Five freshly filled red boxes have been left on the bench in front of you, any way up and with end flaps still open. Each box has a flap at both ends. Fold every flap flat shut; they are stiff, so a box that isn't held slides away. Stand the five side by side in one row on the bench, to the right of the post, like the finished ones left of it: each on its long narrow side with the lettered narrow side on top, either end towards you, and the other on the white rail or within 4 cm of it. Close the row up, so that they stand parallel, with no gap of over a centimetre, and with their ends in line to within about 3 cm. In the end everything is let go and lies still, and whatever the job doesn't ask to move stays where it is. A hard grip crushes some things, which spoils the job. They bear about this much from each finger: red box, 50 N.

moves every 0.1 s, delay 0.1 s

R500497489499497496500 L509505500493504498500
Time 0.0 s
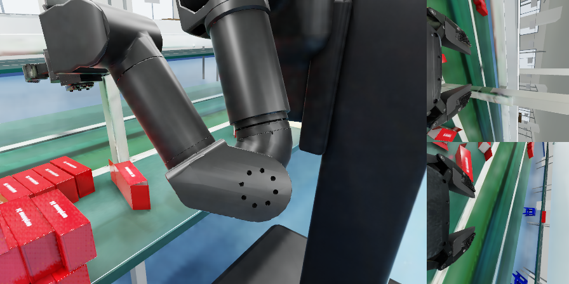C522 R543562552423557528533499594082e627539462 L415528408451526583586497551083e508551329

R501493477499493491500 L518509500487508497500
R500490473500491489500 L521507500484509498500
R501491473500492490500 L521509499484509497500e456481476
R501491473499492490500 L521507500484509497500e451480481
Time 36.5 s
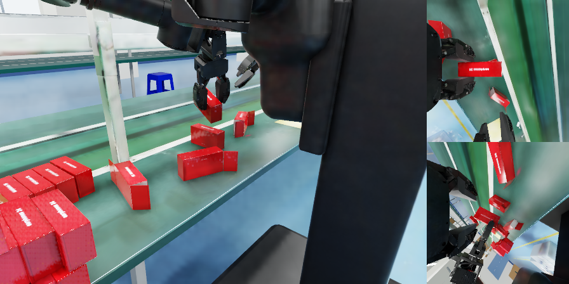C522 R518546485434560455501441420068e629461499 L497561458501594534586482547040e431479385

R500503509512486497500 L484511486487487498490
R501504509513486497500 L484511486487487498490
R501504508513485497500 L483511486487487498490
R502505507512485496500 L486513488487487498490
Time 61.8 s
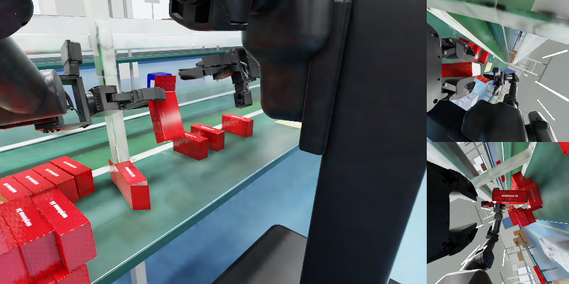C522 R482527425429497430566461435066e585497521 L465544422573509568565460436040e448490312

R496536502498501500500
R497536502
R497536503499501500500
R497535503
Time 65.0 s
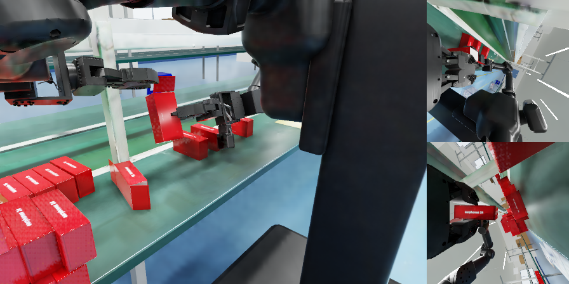C522 R469554418428493431565460435040e564518513 L466530408574514566565459436000e465493298

L506488494
L505488494499500502500
L504490495
L503492496
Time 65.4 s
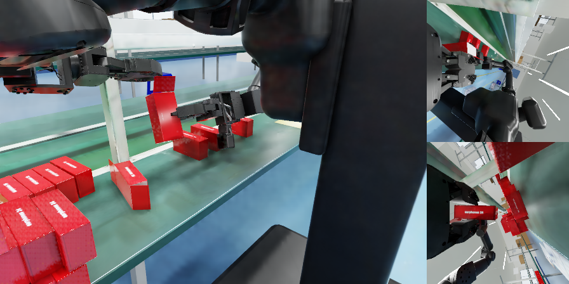C522 R469554418428493431565460435040e564518513 L468525406574516565565460436000e469494296

L502494497
L502495497
L502496497499500500500
L502496498
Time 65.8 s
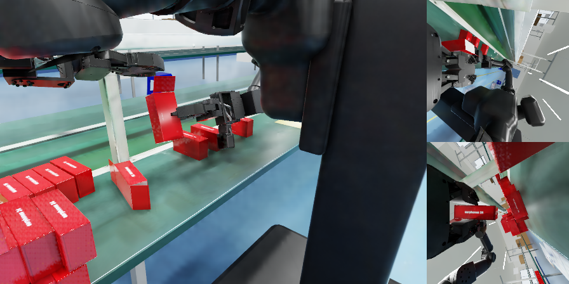C522 R469554418428493431565460435040e564518513 L470523405574516565565460436000e472494295

L502496498
L501497498
L500498498
hold
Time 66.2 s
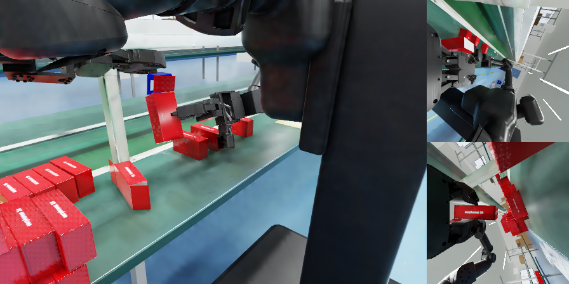C522 R469554418428493431565460435040e564518513 L471521404574517565565460436000e473494294

hold
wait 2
L509504508499500501500
L519507517
L517510522
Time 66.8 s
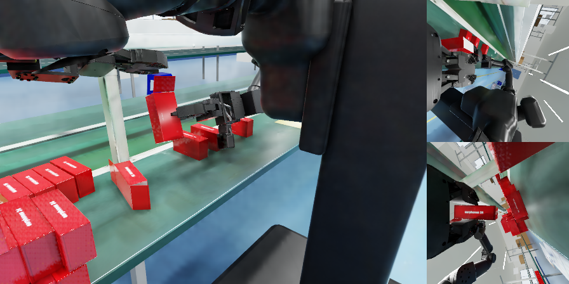C522 R469554418428493431565460435040e564518513 L474523407574518565566460437000e471494295

L508513525
L493514524
L482514521
L479518519
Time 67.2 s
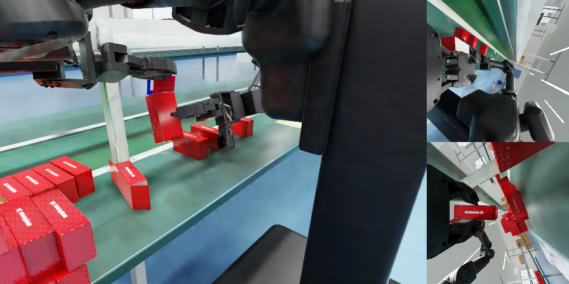C522 R469554418428493431565460435040e564518513 L474527416574518564565460436000e463492300

L481523517
L483526514
L485527511
R500498500 L491519505
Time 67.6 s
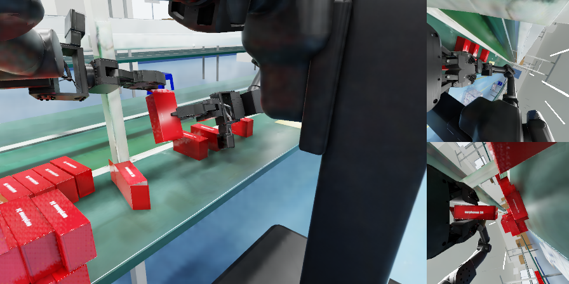C522 R469554418428493431565460435040e564518513 L467535422574518565565460436000e452490307

R499498501 L497512501
R499500501 L499502501
R500502500 L499497501
L490492494
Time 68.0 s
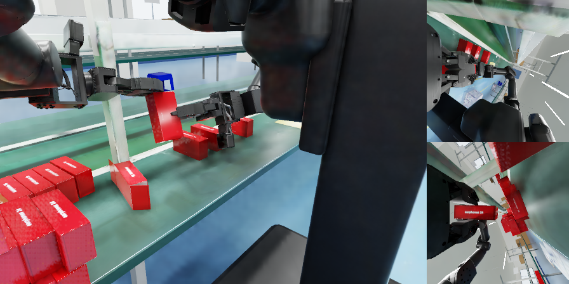C522 R469554418428493431565460436040e564518513 L465538423574518565565459436000e450489310

L481487488
L474489484
L473492481
R507503510502504492490 L479496485
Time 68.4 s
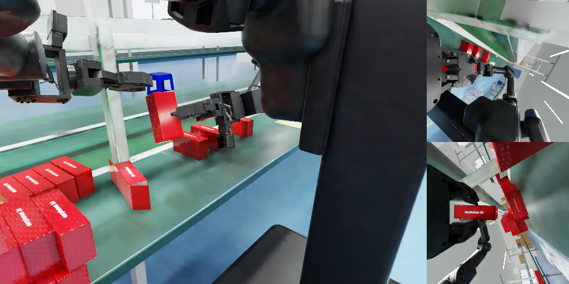C522 R469554418428493431565460436040e565517513 L459534418575517564565459436000e452490308

R514504519503508485490 L485498491
R519502521503508483490 L493503493502506506540
R520501518503507483490 L496507493504511511540
R520501519504508483490 L498509495504513513540
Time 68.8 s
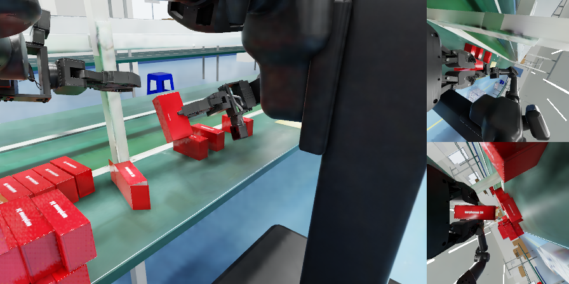C522 R474556425421511439549452427040e573509518 L454534413577520560563464431016e451489308

R520501519504508483490 L498510494504513513540
R520501519504507483490 L498509494504513513531
R519501520504507483490 L498510494504513512520
R518500520504508484490 L498510495505514512508
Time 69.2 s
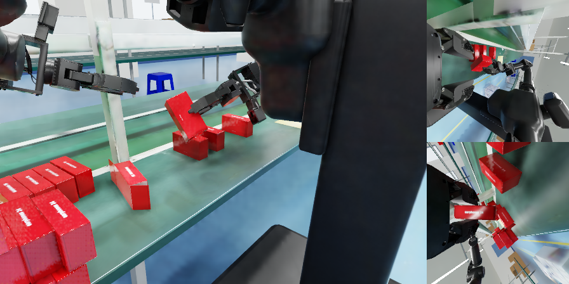C522 R482558434421536451526446420040e585497521 L454538411583532546554480418063e446488313

R517500520504508484490 L499511494504514512500
R517501521504507483490 L499511494504513513500
R516501522504507484490 L498510494504513513500
R513500523504508485490 L498509494504514512500
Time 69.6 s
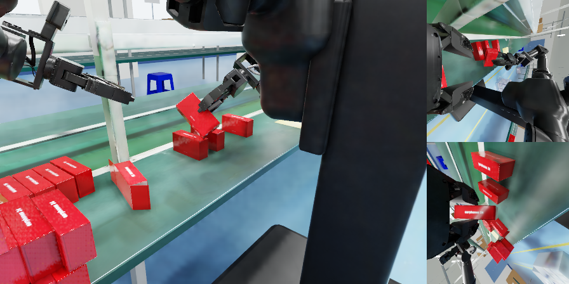C522 R490560444428558462502447415040e593488521 L454542408584545532538494408068e442486318

R513501524505508484490 L498509494504514512500
R513501525505507484490 L498509494504513513500
R512501526505507485490 L498509494505513513500
R510503529505508485490 L499508495505514512500
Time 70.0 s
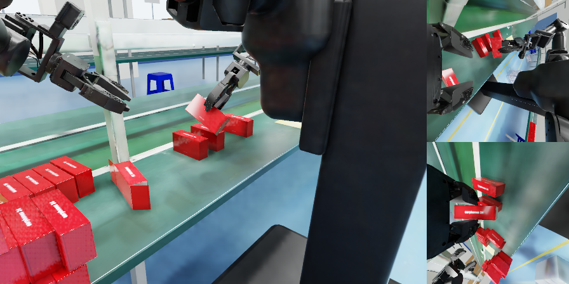C522 R496562453441577474479454414040e596481521 L453546405579558519519505402068e440485321

R510504530505508484490 L499508495504514512500
R509504530505508484490 L498508494504514513500
R508503530505508484490 L499508494505514513500
R508504531505508484490 L499508495505514513500
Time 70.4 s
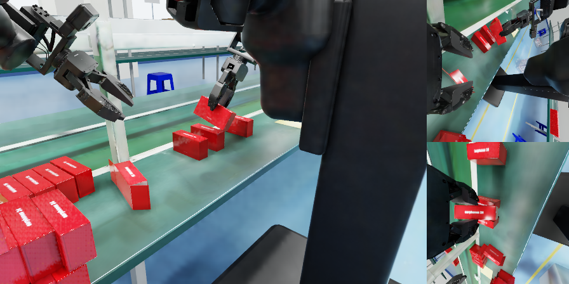C522 R501565465460590485458467415040e592476521 L453549402570571507498513401068e439483324

R508504531505508484490 L499508496505514512500e498492504
R509505531505508483490 L498507496505514512500e498492504
R508505531505508484490 L498508494504514513500
R507507528504508484490 L499508495505514513500
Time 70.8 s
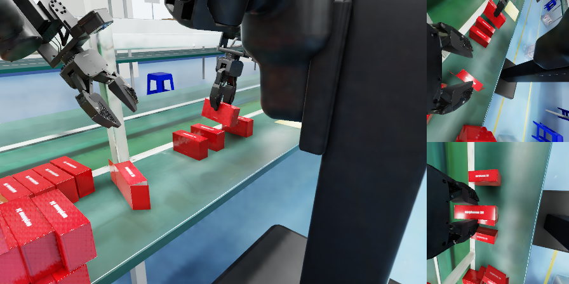C522 R506567477483598495442486420040e584471522 L453553400557582499475516405068e438482325

R508510525504508483490e470488498 L499507495505514512500
R506520519503505490490e477497499 L498507495505514512500
R504529514502502496490 L498507495505514512500
R505535505 L499507495505513512500
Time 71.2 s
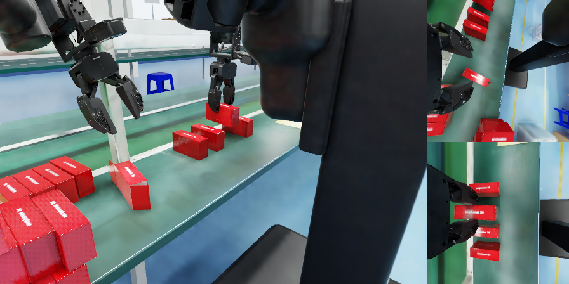C522 R508574486500600500434500425040e574469521 L452557397538592495451515414068e439481323

R504535501 L499507496505513512500
R504527500 L499507496505514513500
R504520500 L499507495505514513500
R502511500 L499507495505514512500
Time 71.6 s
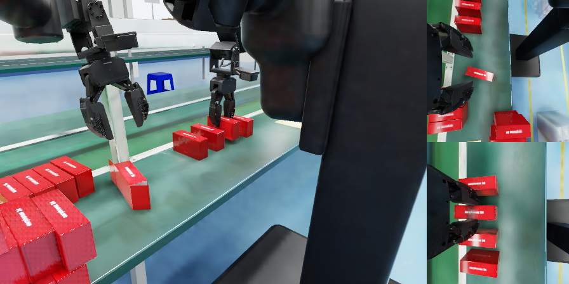C522 R508585486501600500434501425040e570473522 L452561395519598495432510427068e440482321

R503506500 L499507495504514512500
R501503500500500500514 L499507496504514512500
R501503500500500500514 L499507496505514512500
R502490500500500500512 L500504497503508507500
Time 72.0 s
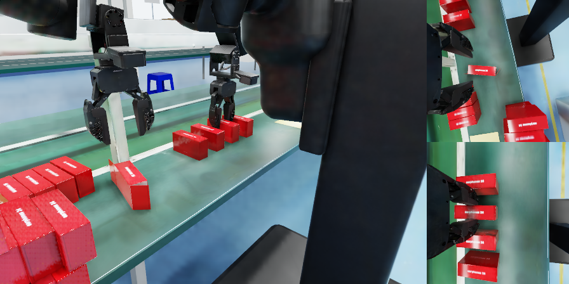C522 R508587486501600500434501425044e570474522 L451564393503600498420502440068e442483318

R502480500499500499506
R501477500
R500486501
R501489500
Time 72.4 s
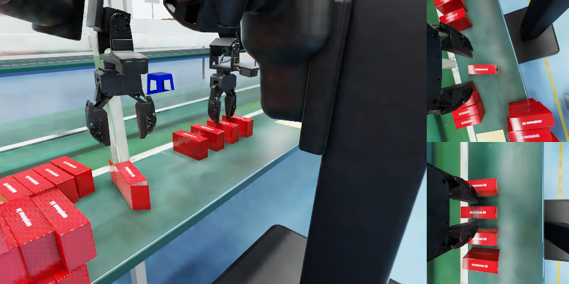C522 R509580486501600500434501425052e572471522 L451565392499600500417500444068e443484317

R502488499
R500488500
R501491500
R501492500
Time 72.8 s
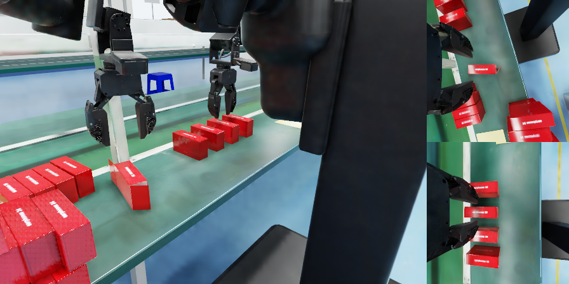C522 R509576486501600500434501425052e573469521 L451565392499600500417499444068e443484317

R501493499
R501493500
R502494500
R502494500
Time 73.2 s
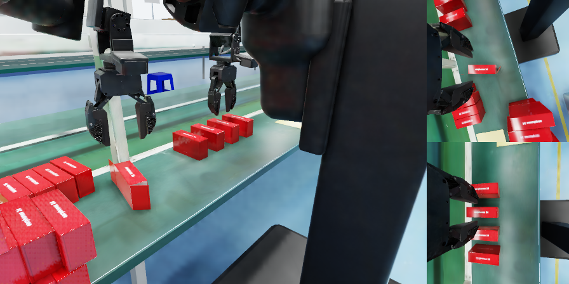C522 R509573486501600500434501425052e574468521 L451565392499600500417499444068e443484317

R502496499
R501498499
hold
hold
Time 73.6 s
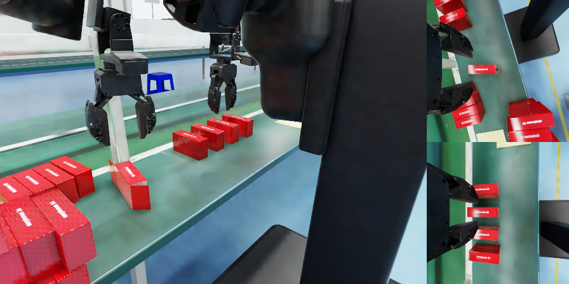C522 R509572486501600500434501425052e575468521 L451565392499600500417499444068e443484317

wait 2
R502499500496504501460 L500514500
R502498500493508502460 L501527500
R502499502491510502460 L503534497
R502499502491510502473 L502534497498500499500
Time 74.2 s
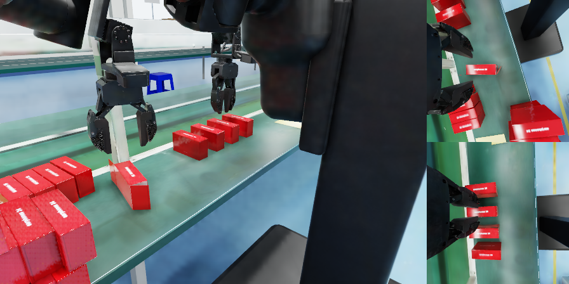C522 R509571486499600493429494430020e579469522 L451571393499600501417500444068e443484318

R502500503491510502486 L502534497
R502500501491510502500 L501534497
R503501501491510502500 L501527497
R503501501491510502500 L501519497
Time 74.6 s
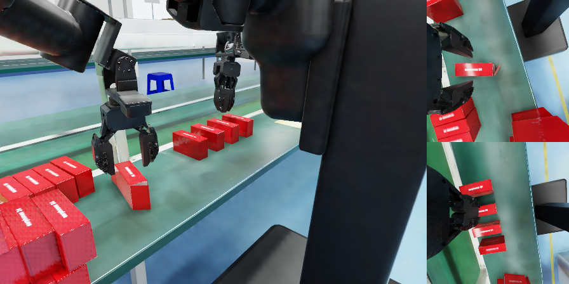C522 R510571486494598480420483442000e587472521 L451584393499600500417500445068e440485321

R503501501490510502500 L501511498499499499460
R503500501490509502500 L501506498499499499460
R503500502491510502500 L500503499500500500460
R503500502491510502500 L500502499500500500460
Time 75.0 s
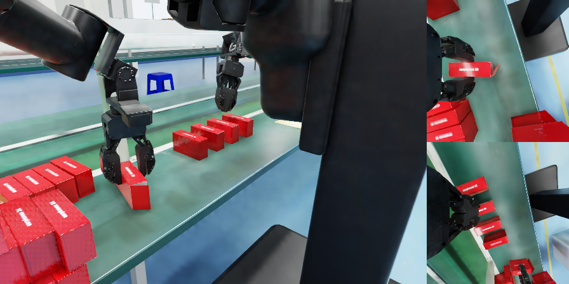C522 R510570486487594468414473457000e595475521 L452588392500600500417500444042e439486322

R503501501491510502500 L500501499500500500461
R503501501491510502500 L500501499499500500461
R503501501490510502500 L500493499499500500461
R503500502490510502500 L500484499
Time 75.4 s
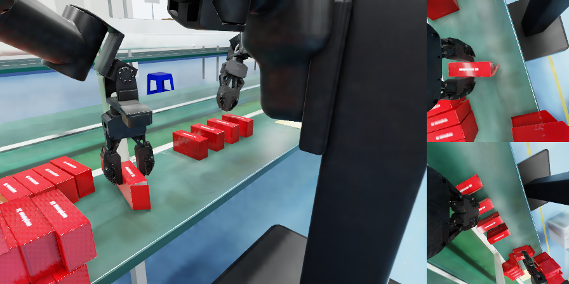C522 R511569486478588459410465473000e602479519 L452587392500600499417500445040e440486322

R503501502492508501500 L501472504501499500490
R502501501493507501500 L502465508501498499490
R502501501494507501500 L502466509
R503501501493508502500 L505476514503493495490
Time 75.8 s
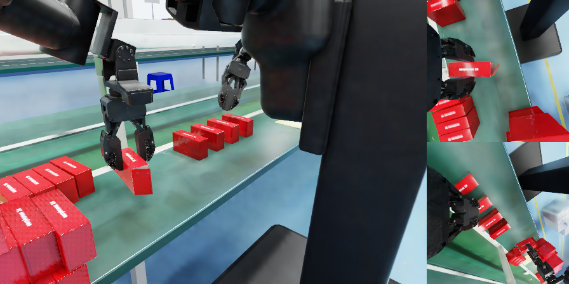C522 R511569487471583452409461488000e607481517 L453577393502600499418501443040e441484320

R503500501491509502500 L510483518504487490490
R503501501490510502500 L511488521503484488490
R503501502491510502500 L512490524503484488490
R504501501491510501500 L513490525503485488490
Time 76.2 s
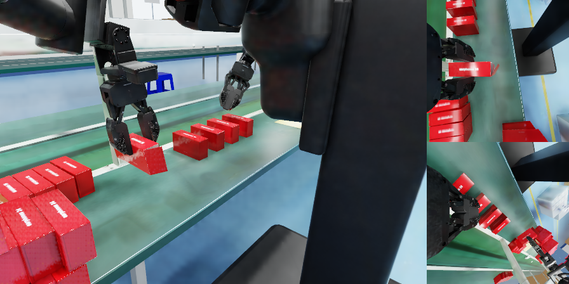C522 R512568487461575446410457505000e612484515 L458570401516599505431515429040e441484320

R503501501491510502500 L514491524503485488490
R503501501490509502500 L514491523502485488490
R504501501490509502500 L514491523502485488490
R503501502491510502500 L514491524503485488490
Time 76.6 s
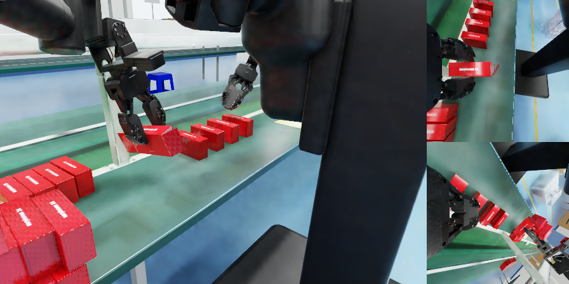C522 R512567487451566443413456523000e617486512 L463566411531594514452528417040e440483322

R504501501491510501500 L514491523503485488490
R503501501491510501500 L515491523503486488490
R503501501490510502500 L516491523503486487490
R504501501490509502500 L516492523502485487490
